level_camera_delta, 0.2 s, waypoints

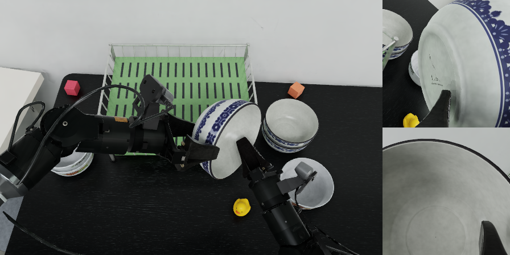R 115 554 294, -41 -14 90, 35 89 30, 24. L 22 477 266, 89 42 16, 38 -49 -79, 82. Camera 859, 1 85 52, 100 -1 0

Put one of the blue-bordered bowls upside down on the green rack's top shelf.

R509501490498500501516 L499495499502500499468
